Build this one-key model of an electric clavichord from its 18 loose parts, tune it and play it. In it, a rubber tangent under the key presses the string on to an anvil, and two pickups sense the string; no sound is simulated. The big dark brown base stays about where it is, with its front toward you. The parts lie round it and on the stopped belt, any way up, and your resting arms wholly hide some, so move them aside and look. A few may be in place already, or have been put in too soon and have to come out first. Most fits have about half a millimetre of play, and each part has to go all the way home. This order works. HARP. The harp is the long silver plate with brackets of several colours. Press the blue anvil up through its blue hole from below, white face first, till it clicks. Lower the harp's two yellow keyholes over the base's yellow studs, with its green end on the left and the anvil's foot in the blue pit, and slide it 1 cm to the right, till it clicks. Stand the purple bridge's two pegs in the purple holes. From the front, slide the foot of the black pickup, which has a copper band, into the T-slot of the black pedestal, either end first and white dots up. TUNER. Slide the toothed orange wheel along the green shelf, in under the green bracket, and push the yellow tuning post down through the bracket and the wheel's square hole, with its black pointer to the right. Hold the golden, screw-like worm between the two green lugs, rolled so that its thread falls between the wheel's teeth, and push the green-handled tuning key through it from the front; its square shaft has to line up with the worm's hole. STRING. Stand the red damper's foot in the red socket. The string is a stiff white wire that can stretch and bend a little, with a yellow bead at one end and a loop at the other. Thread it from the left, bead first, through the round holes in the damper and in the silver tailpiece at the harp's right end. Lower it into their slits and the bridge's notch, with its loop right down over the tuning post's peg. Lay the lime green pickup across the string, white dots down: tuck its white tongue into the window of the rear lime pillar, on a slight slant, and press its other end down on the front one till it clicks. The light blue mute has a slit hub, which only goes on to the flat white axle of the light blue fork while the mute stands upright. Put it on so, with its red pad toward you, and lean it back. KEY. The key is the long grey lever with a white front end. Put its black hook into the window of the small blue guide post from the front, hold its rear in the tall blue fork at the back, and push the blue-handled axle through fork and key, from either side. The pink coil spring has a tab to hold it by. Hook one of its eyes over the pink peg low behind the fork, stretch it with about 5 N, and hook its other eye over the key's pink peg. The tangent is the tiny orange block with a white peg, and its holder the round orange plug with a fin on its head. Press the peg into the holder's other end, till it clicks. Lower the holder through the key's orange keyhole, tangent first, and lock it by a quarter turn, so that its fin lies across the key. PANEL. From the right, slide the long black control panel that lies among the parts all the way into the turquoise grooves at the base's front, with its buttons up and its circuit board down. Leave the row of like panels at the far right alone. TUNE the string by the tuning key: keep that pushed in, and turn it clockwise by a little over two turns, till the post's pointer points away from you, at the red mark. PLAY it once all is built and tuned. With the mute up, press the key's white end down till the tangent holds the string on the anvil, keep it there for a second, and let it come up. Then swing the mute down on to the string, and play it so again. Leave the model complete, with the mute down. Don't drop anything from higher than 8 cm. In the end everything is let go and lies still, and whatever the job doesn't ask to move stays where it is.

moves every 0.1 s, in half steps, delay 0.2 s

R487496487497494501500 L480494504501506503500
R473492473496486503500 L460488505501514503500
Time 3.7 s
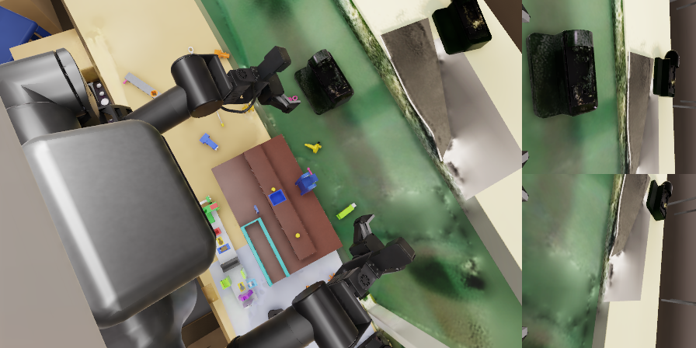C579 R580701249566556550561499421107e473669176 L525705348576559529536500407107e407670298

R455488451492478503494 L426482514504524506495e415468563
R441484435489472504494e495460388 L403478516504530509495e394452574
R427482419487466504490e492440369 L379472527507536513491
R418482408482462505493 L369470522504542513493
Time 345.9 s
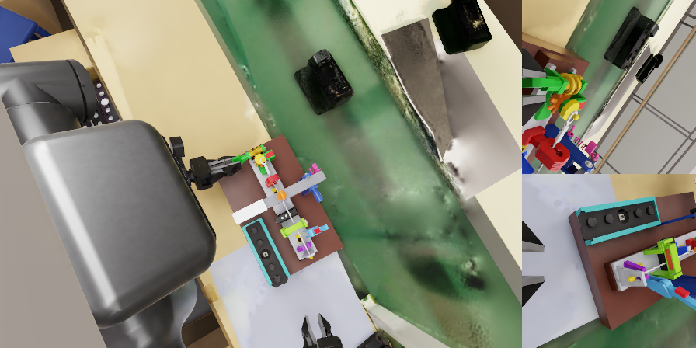C579 R530709194491581558599500515025e511591125 L483720297593522530537451421017e378657301

L499498506581518525500e480482517
L500496504581518525500e479480514
L500496504579518526500
L500494504579518526500
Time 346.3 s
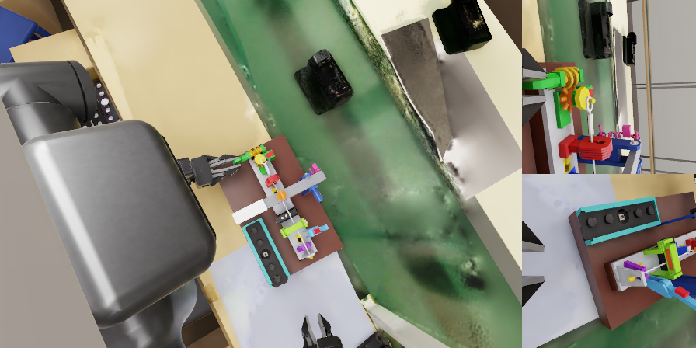C579 R530709194491581558599500515025e511591125 L483721297593521530528512405017e376655306

L499494502579518526500
L500494500579518526500
L499496497579518526500
L498498495577518525500
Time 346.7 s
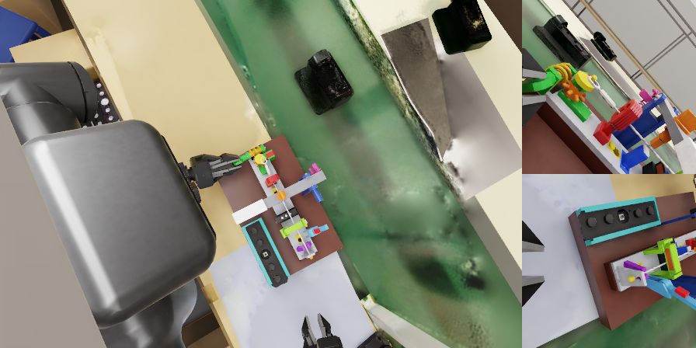C579 R530709194491581558599500515025e511591125 L483721298593522531508568428017e374652309

L500498496576518527500
L500498496578518528500
L501498494577518525500
L501502494542510514500
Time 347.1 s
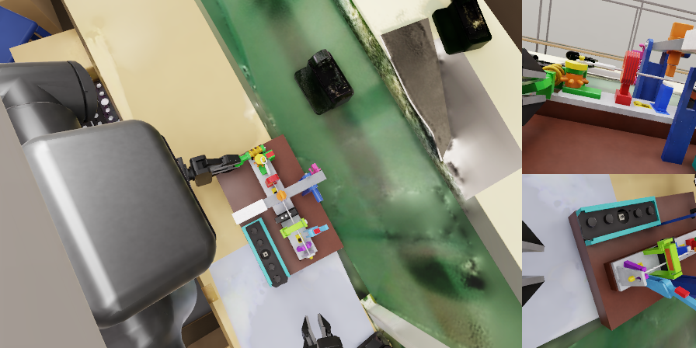C579 R530709194491581558599500515025e511591125 L483720298593522531484597480016e375653308

L502502496510502503500
hold
hold
hold
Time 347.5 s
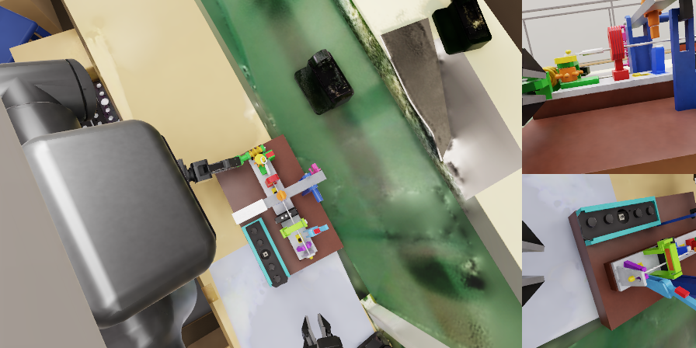C579 R530709194491581558599500515025e511591125 L483720297593522531475597506016e377655308

L500500500458490486519
L500500500414480471519
L501492507402476467519
L499492511404478468510
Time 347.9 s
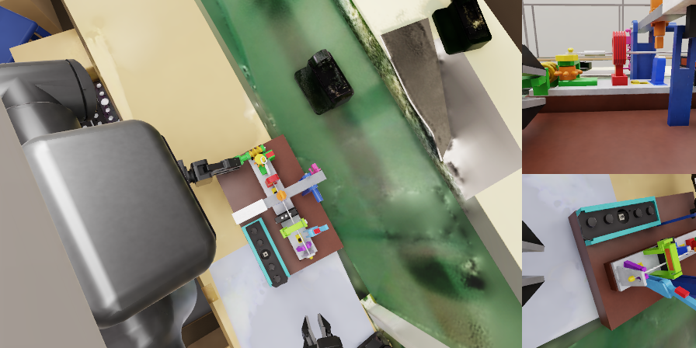C579 R530709194491581558599500515025e511591125 L483721296593522530482597483027e376654308

L498494508405478466505
L496500509404476468500
L497502510404476468500
L501502507402476467500
